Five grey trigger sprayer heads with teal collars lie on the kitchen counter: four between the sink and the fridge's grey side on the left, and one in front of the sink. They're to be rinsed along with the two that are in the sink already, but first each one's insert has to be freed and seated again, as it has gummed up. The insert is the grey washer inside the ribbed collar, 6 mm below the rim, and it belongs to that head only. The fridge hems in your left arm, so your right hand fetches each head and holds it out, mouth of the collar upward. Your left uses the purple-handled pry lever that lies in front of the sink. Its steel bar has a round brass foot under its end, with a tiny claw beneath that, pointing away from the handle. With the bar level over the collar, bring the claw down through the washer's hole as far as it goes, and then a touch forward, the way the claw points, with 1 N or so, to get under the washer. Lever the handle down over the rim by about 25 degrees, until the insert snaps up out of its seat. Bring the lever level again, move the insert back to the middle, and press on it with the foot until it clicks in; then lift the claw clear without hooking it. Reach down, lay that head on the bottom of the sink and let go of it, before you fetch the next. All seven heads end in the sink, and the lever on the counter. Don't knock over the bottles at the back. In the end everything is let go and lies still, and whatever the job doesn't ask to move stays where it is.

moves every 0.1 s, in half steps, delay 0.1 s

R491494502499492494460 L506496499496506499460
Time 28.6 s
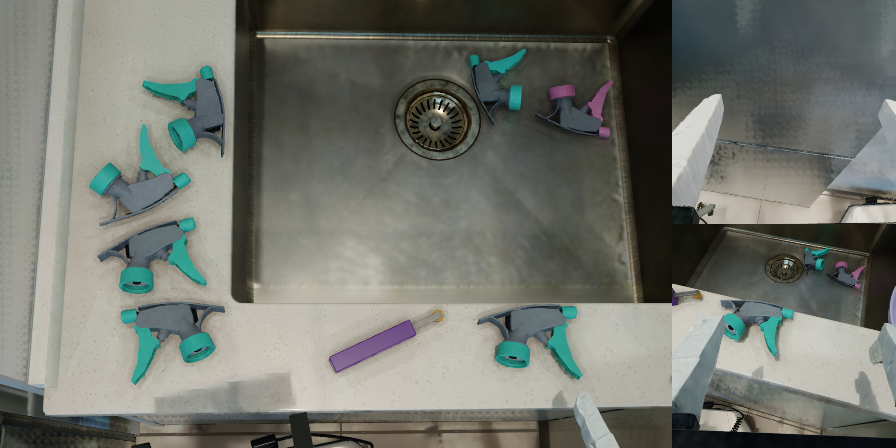C575 R577686266478542588597502524102 L415677234480534592598506519101

R484490507497484485460 L512492500495512497460
R472492508494466470460 L524484501491526494460
R461500508491454457478 L531486498485538493468
R454512505487444454491 L537490498485548493481
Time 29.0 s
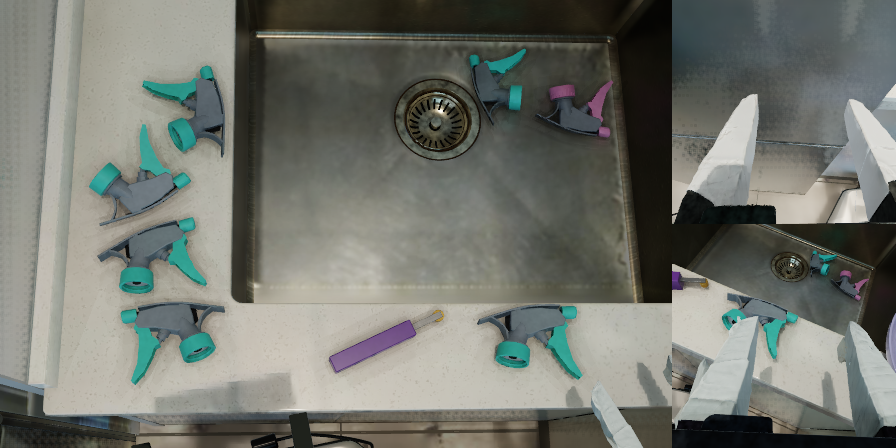C575 R571683267466548581587483546048 L418677233494541591600504505043

R464522505488446450500 L539496498486552491493
R465530501486438450500 L537504498488554491500
R474530507486442450500 L539506498490556490500
R468528506485434454500 L542508494492558488500
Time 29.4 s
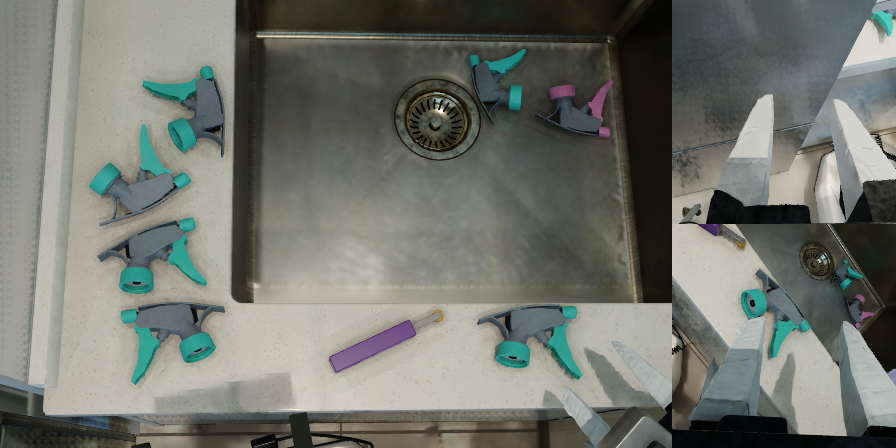C575 R564686268457564564550458576047 L424678232525549584596499472036

R473530511485434454500 L542510493492556488500
R487534516485438454500 L559512492493556492500
R496536520487442454500 L575514491496554497500
R491534512487436456500 L590518498495542505500
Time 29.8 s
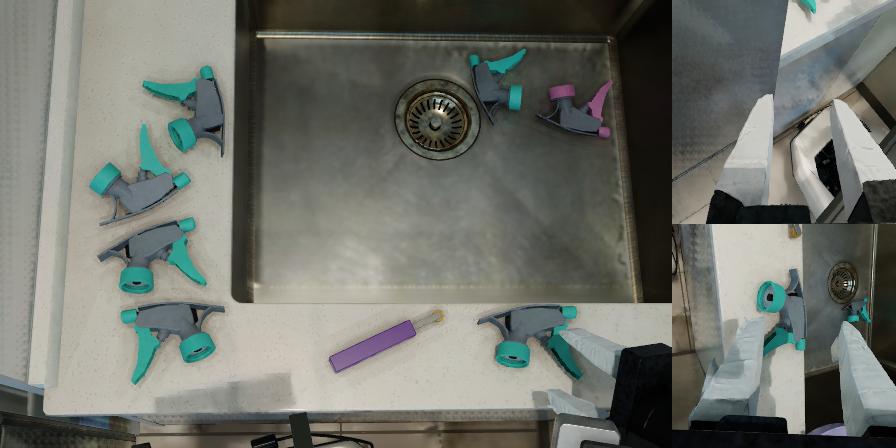C575 R560690271457581541494452588047 L434680231555550567580492441036

R490530510486434458500 L604524501494536511500
R486528507486432458500 L610526513494524519500
R485528505489430457500 L610528521494514521500
R481528502489428457500 L616528522496508520500
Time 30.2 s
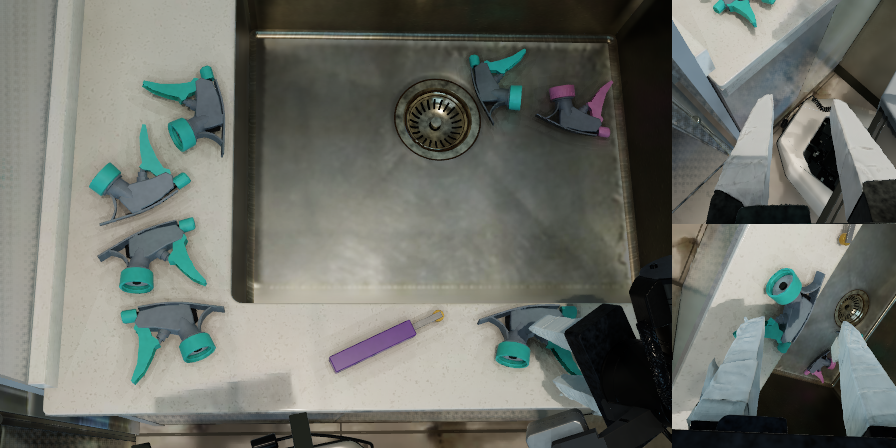C575 R559694273471594520441466573047 L455682234561555557570495429036

R482526500490428459500 L613532526498498520500
R481526502490432461500 L615536518503498515500
R483524503492436461500 L616538512506498511500
R485520501492452470500 L611546505509500508500
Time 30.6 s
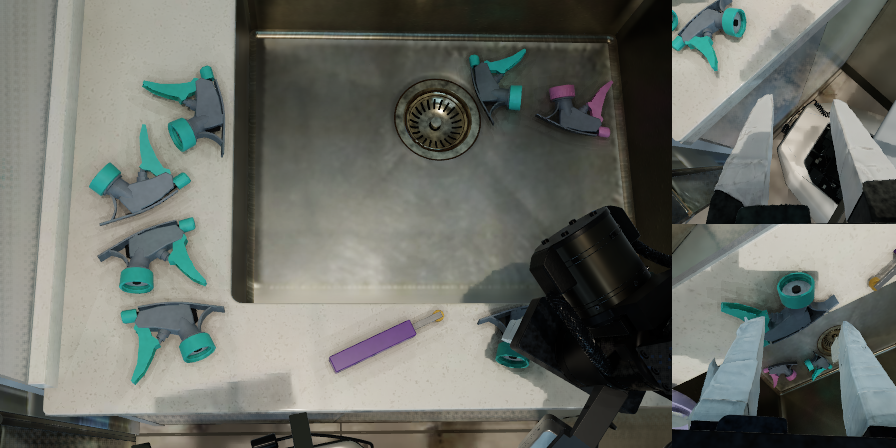C575 R557697274492599508408490537047 L477688240553559561574502433036

R486516497494468480500 L608552502509504504500
R493510496496484489500 L601558513509512498500
R496506497497494495500 L595562526507516495500
R500504500 L585558551505516495500
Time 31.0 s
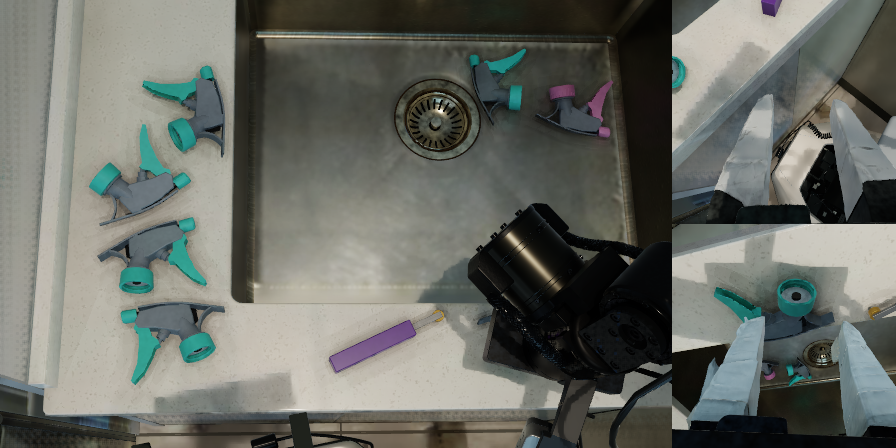C575 R555699274500600505403499524047 L497696243560553560568505427036

L585548565505520495500
L581532580504516493500
L580526586501514494500
L577518592501516494500
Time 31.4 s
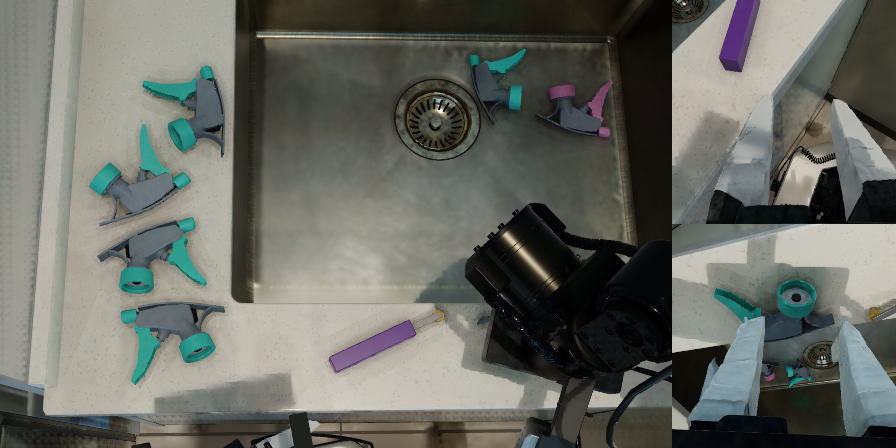C575 R555699274500600504403499524047 L515704256571549550556503417036

L576508596499514494500
L565498597499512496500
L560490596499512496500
L541488576499508496500
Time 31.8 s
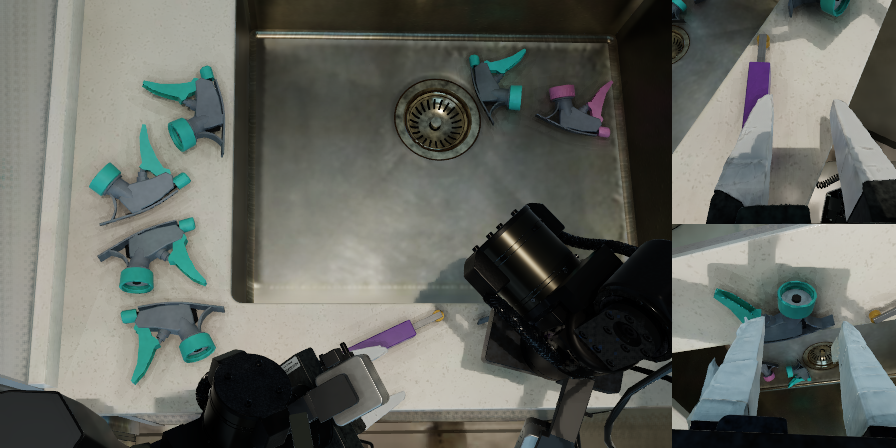C575 R555699273501600504403500524047 L528704273578548540545500411036

L527490555500504498500
L514496523
L507502508
L504502501
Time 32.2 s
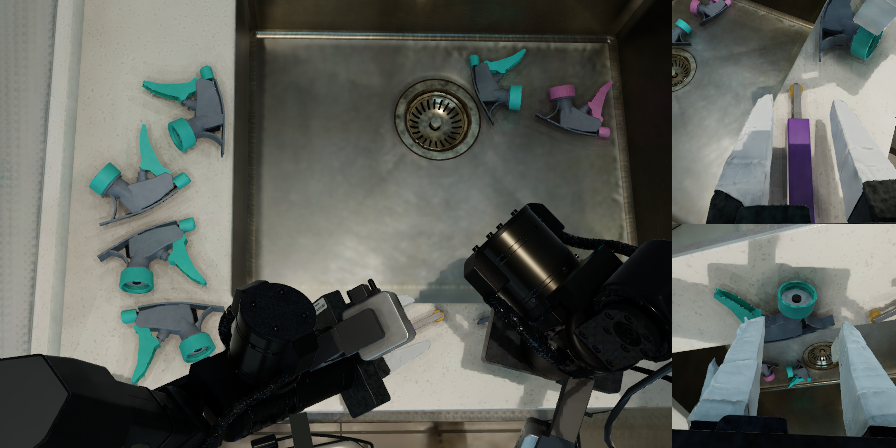C575 R555699273501600504403500524047 L531702279579547539544499410036

L502504498
hold
hold
hold
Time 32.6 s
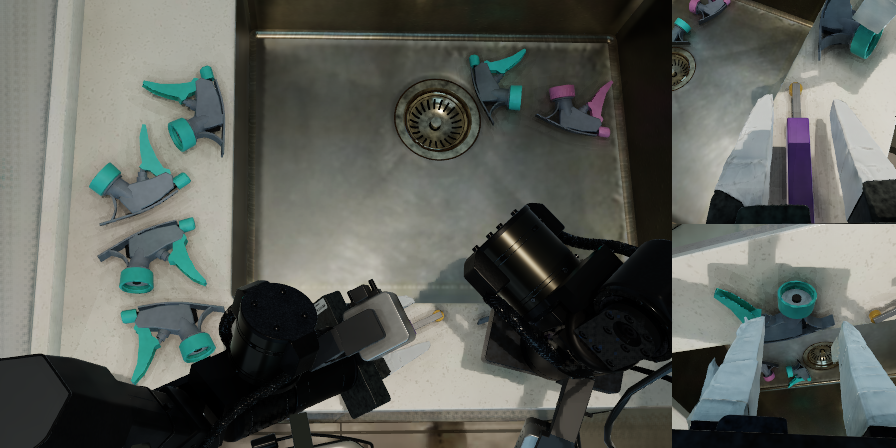C575 R555699273501600504403500524047 L531703279579547538544499410036

hold
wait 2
R500506498 L502504500
R502512498 L502510502
R505526497 L500520502
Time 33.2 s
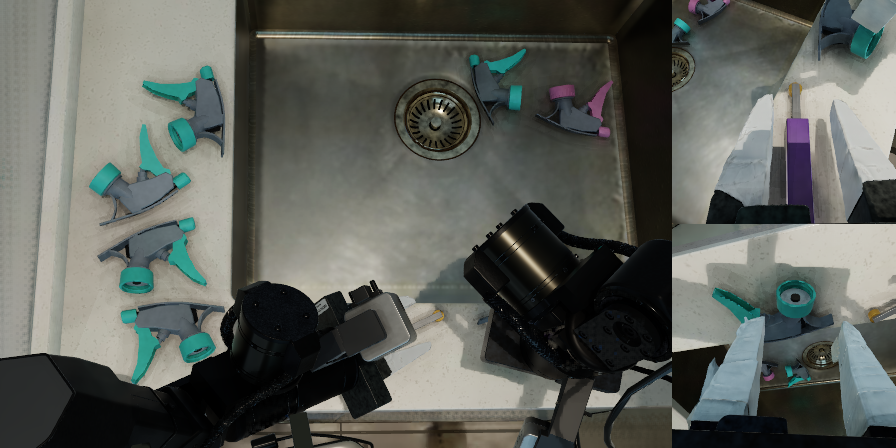C575 R555700274500600505403499523047 L532703279580547538544500410036

R507536495 L497528504
R507540495 L495534503
R505540495498498500500 L498536502
R503536495 L496534499
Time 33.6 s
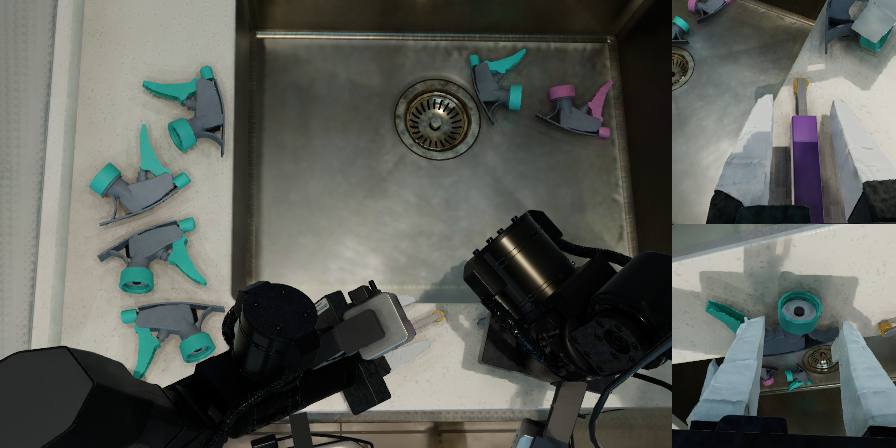C575 R555706274500600506403499522047 L532708281580546539544500410036

R503530495 L496528497
R503520496 L496518497
R503512496 L498512498
R501506496498502500469 L498506500500500500470
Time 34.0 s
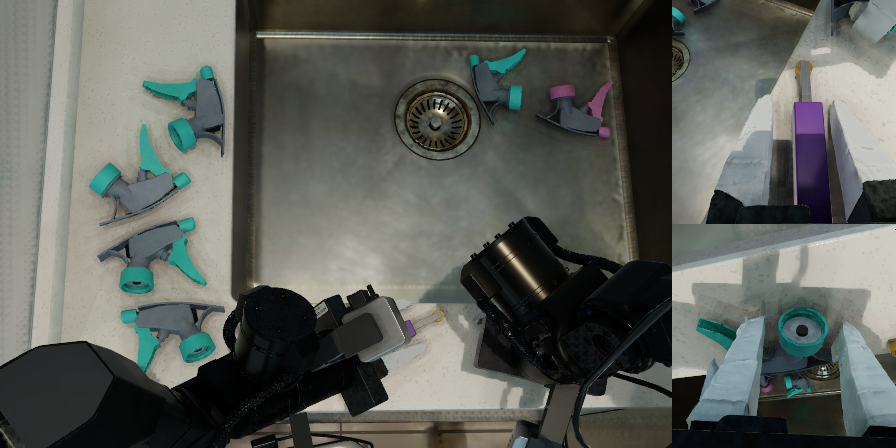C575 R556710274500600506403499522047 L532711280580546539544500410036

R501504496498502500469 L498506500500500500470
R501504496498500500482 L496506499498500502484
R501504496498500500485 L496506497498500502491
R501502496498500500485 L496506499498500502491
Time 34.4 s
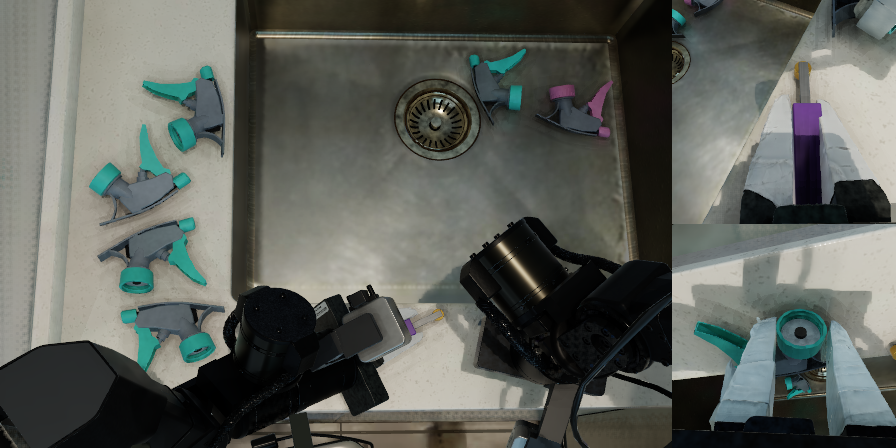C575 R556710274501600505403499522031 L532711280580546539544500410016

R500502498498500500485 L496506499500500502491
R501502496 L496506499
L496506499
L496506497
L498504498
L498504500
L498504500
L498504500
L498504500
L498504500
L498504500
L498504500
L498504500
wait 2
R500494498
R500486498
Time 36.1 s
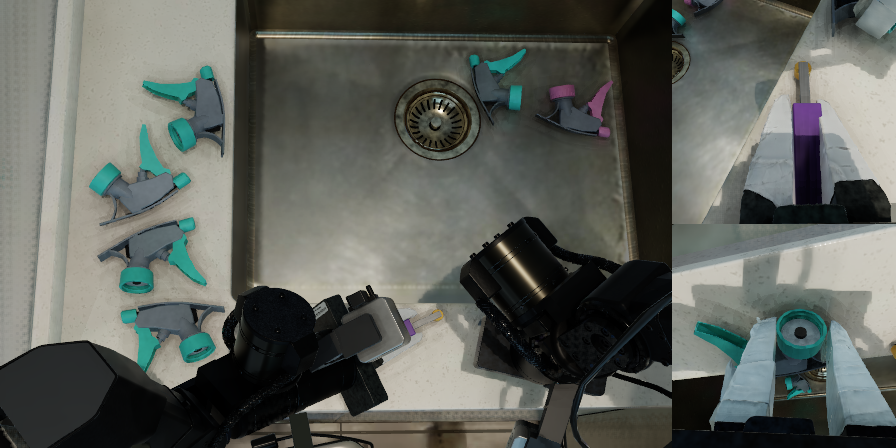C575 R556710274501600505403500522031 L532711280580546539544500410016

R492466498499508504490
R483450503500514510490
R469444504495526522490
R461446502488540530490
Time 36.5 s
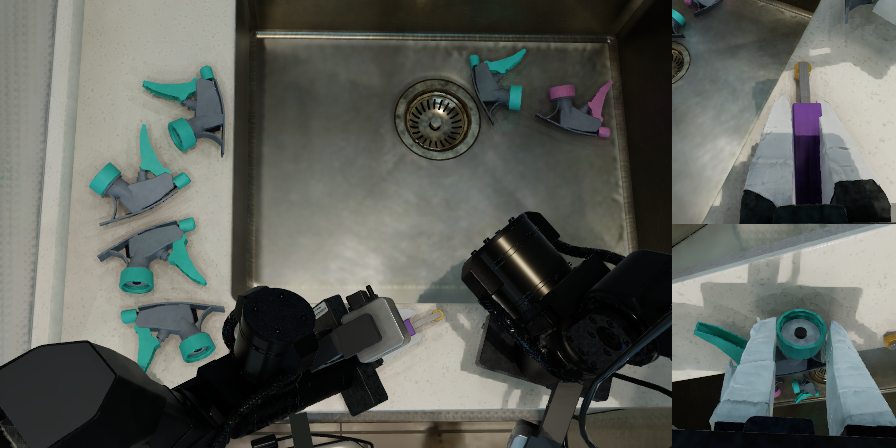C575 R553704272495600499406496533031 L532711280580546539544500410016

R467454511482546537490
R476462519479548541490
R492470529475550542490
R501474535473546541490
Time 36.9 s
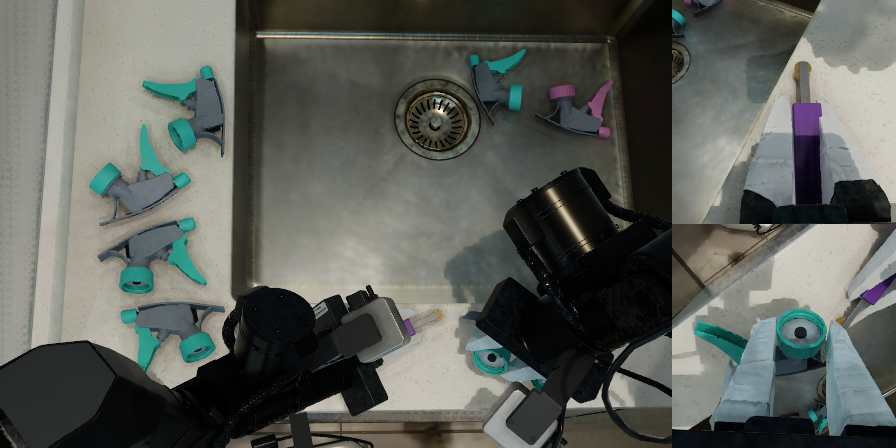C575 R546697272463592486425480563031 L532711280580546539544500410016

R510478541471546539490 L498494500
R514484542469544539490 L498486500
R516490542467542540490 L506468491500498498490
R516494540465540540490 L515450485503496495490
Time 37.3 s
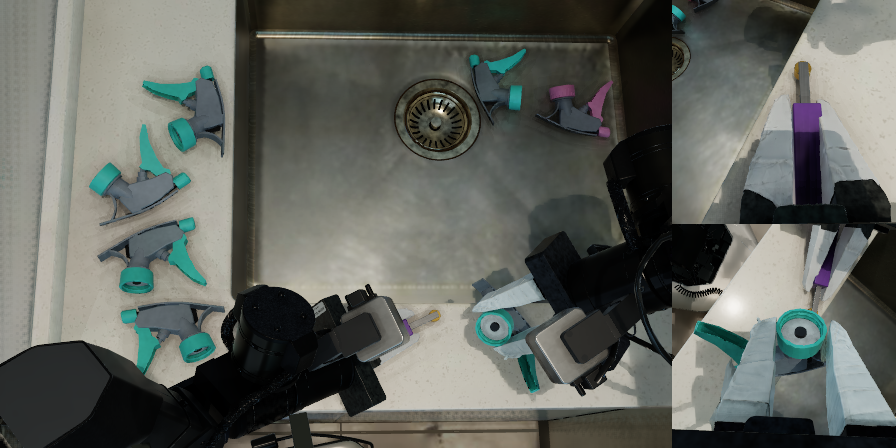C575 R546692279432571483454476586031 L530711280578548540545500411016

R516498540463540541490 L531430461509500488490
R512500539463540541490 L541414443512504480490
R511504537463538539490 L544398438511512478490
R507504534466534538490 L541392439506518479490
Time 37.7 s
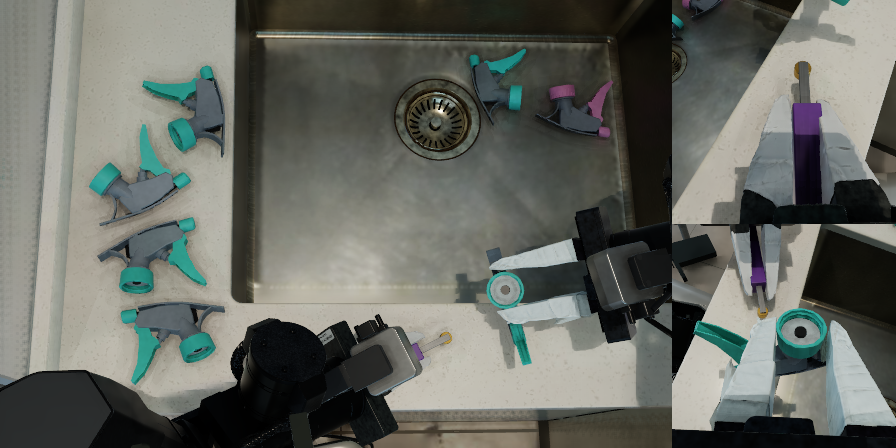C575 R548689287410543491484488598031 L534703271580545539543501410016

R505506526472526527490 L550384466504518482490
R505510517478518516490 L558382486501518486490
R502504509490508508490 L555386528500510488490
L545394558500504492490
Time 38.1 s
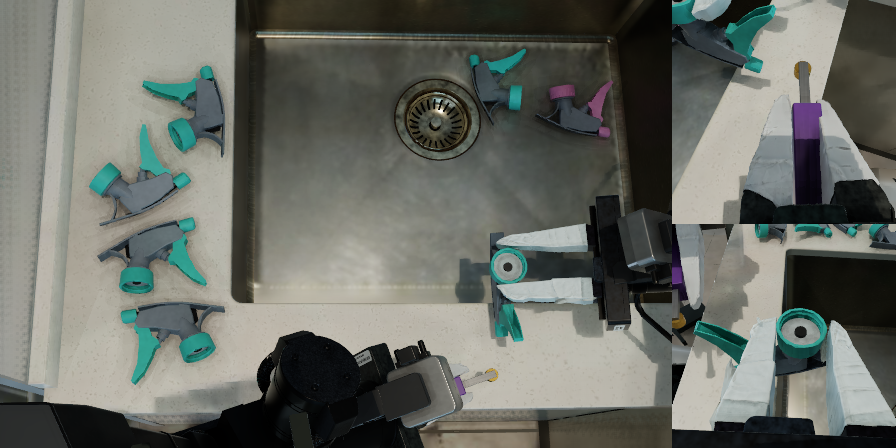C575 R548690290404529499499501600031 L542689267585544528532497405016

L524416581501496496490
L509436594504488499490
R500496502 L501464576504488501490
L501478553504490499490
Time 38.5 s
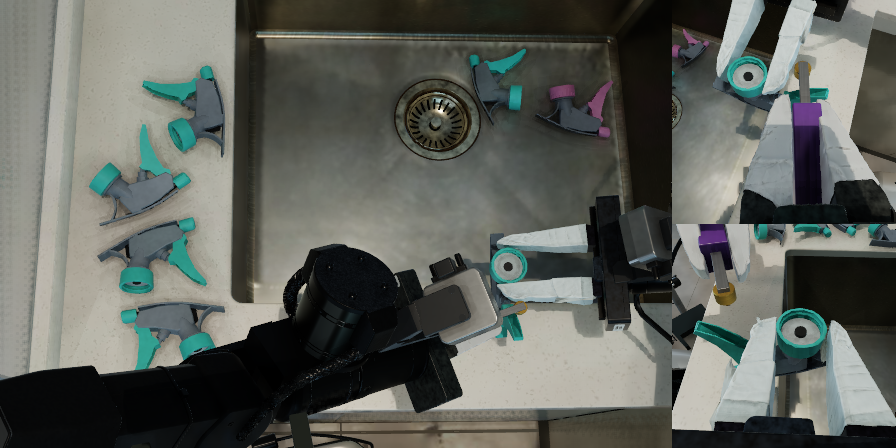C575 R548690290404528499499502600031 L543681281582548531537497407016

L504486529505494495490
L507488518506498491490
L508486510504500491490
L507484506504500493490
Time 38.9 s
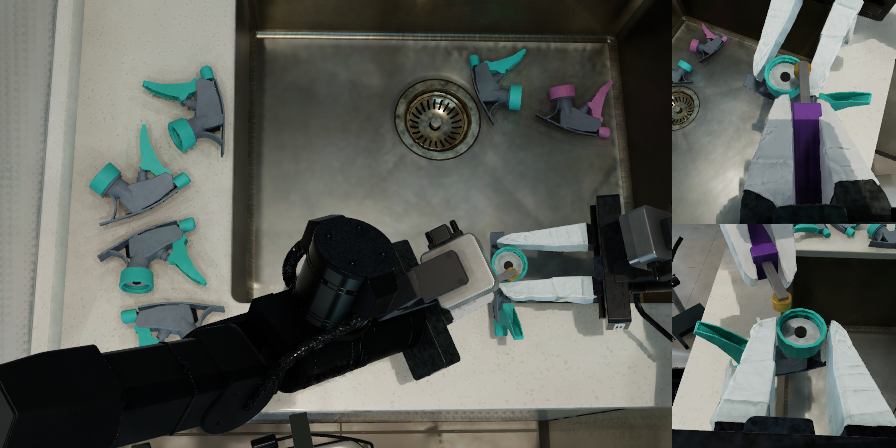C575 R548690290404528499499501600031 L543684285580549534540499408016

L509478504504500493490
L510472502504500491490
L510472502504500491490
L509470504506500491490
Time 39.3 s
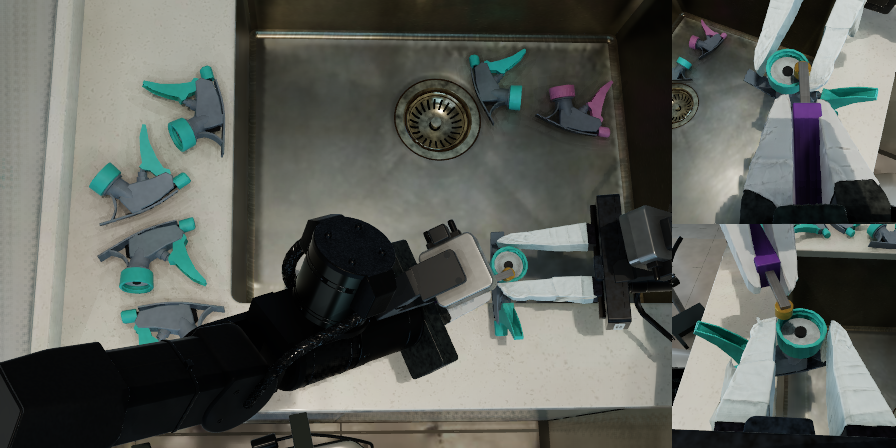C575 R548690290404529499499501600031 L543685285580550534540498408016

L510470502504500491490
L508478500503500495490
L504482501
L504484501
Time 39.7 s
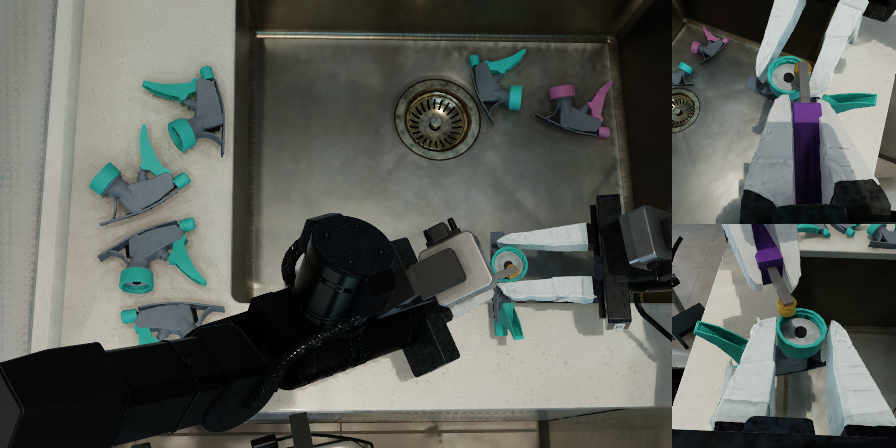C575 R548690290404529499499501600031 L543684286581548534540499408016

L502490500
L502496500
hold
hold
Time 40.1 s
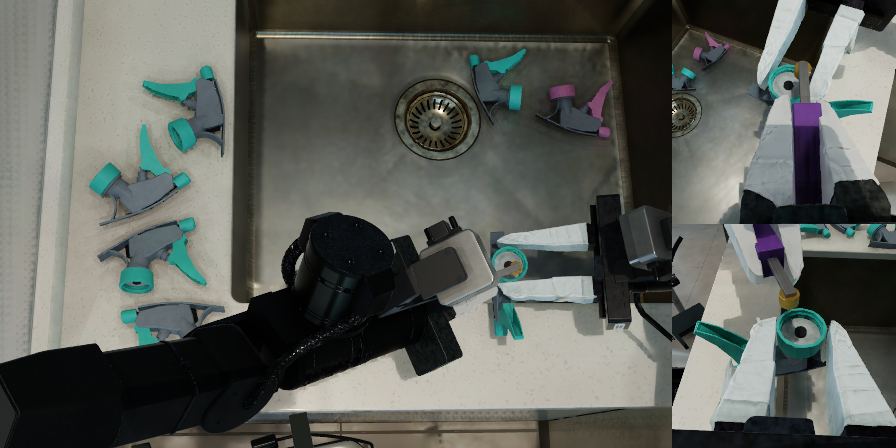C575 R548690290404529499499501600031 L544682286582546535540499408016

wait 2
L500504500
L500504502
L499510504496500499490
L499516506
L498522508496500501490
L496524511
L496524511496498501490
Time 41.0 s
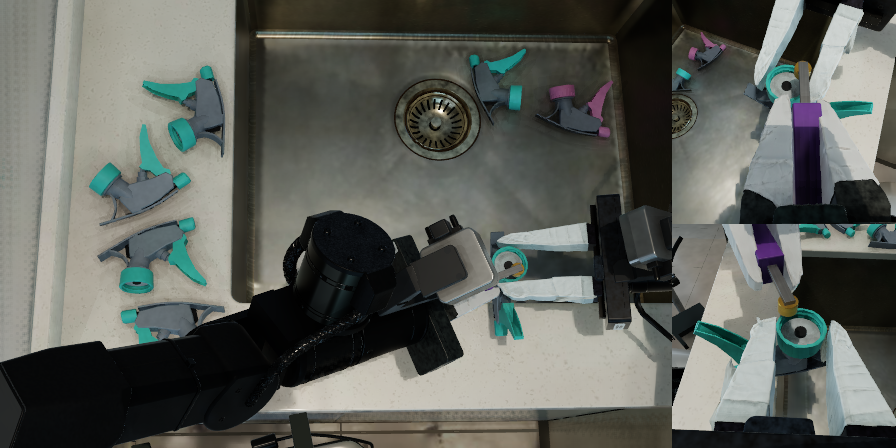C575 R548690290404529499499501600031 L544684286582546533539497408016

L496522507
L499520506
L499518504
L499516504
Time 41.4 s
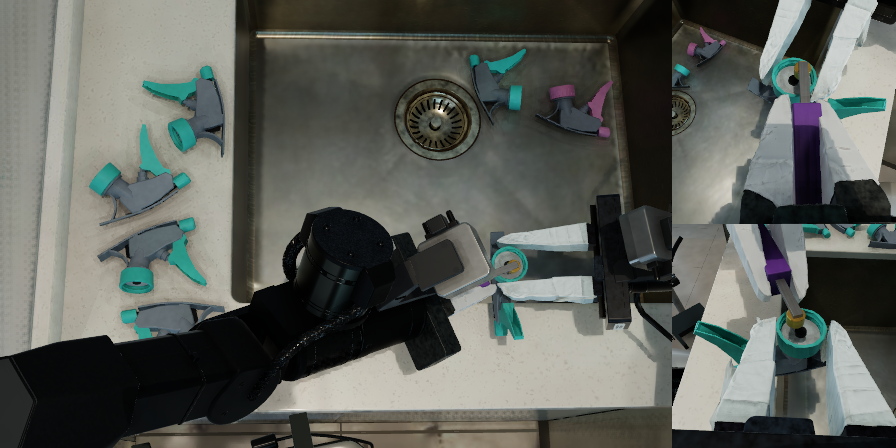C575 R548690290404529499499501600031 L544686287582546534540496408016

L501514504
L501512504
L499510504
L499506504
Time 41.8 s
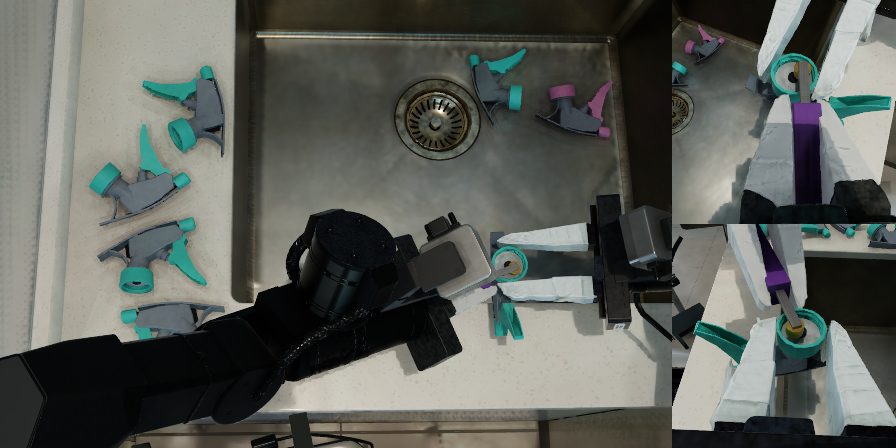C575 R548690290404529499499501600031 L545687287582547533540496408016

L497506504
L497508504
L497508504
L500506502
L500506502
